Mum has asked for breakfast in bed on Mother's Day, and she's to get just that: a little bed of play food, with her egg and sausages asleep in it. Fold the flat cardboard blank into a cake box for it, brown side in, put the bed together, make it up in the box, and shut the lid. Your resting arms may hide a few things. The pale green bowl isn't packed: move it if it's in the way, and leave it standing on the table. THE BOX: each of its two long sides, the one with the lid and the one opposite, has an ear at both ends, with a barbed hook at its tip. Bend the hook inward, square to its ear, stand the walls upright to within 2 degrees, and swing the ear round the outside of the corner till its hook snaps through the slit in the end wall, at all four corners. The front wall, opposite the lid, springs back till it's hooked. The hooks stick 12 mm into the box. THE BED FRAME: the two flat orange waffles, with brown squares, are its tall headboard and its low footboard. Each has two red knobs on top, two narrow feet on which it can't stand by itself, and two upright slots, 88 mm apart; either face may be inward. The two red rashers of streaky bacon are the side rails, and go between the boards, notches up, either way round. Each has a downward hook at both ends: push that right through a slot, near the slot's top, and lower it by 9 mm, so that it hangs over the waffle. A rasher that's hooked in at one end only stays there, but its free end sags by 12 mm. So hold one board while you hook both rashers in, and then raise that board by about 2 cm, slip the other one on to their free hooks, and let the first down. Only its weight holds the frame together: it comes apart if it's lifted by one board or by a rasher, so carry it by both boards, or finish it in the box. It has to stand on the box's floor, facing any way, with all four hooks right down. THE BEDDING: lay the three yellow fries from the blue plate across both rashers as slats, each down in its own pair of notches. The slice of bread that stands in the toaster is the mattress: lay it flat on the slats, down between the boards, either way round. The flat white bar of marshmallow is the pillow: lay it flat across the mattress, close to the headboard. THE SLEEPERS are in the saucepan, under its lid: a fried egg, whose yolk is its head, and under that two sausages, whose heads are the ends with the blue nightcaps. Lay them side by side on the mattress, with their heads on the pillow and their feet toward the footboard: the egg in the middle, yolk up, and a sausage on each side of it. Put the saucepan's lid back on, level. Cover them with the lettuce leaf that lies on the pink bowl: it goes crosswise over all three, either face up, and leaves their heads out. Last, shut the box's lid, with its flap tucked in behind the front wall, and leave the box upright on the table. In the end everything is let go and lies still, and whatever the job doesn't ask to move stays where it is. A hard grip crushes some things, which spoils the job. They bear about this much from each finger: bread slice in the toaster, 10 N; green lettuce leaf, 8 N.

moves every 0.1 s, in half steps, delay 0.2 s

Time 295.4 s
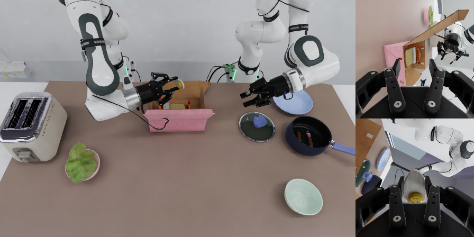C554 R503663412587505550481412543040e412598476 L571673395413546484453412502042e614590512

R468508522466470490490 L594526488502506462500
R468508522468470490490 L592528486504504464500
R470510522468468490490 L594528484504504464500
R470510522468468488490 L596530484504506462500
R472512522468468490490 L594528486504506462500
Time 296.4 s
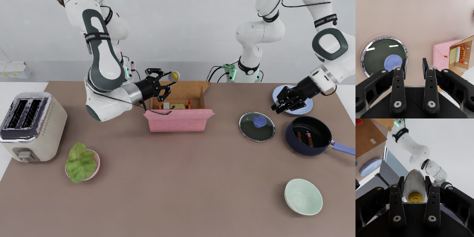C554 R498663419573517566458435563040e412599474 L604679390440579487420440504032e614590509

R476512520470466490490 L596526486506506462500
R476512520470466490490 L598526486506506462500
R476512520468466490490 L600526484506506462500
R476514518470466492490 L596524486506504464500
R474512516470466492490 L598526486508504462500
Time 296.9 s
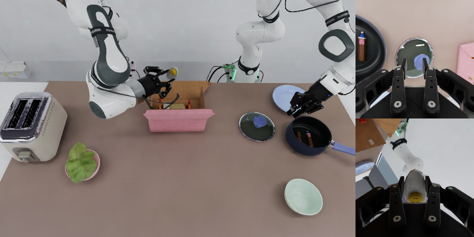C554 R496664423563526573443452567040e413599474 L623683386462592489408462505032e615590504

R474512518468464492490 L600528486508504460500
R474510516470466492490 L594526486508504462500
R474512516470464492490 L594530486508506462500
R474512516470462492490 L596536486510506460500
R474510514472464492490 L586534488508506464500
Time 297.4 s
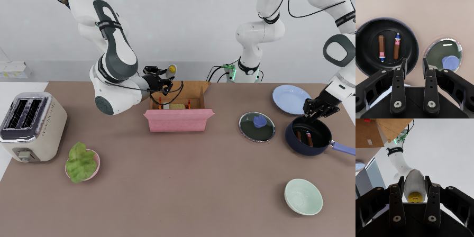C554 R495665426555534576431466564040e414599474 L638687383481598491402482506032e616591499

R474510512472462492490 L582546488510506462500
R474512512470460490490 L580556488512508458500
R474512508474464494490 L564550490510506464500
R474512508474460492490 L540536492508504478500
R474514506472456490490 L522518498506502488500
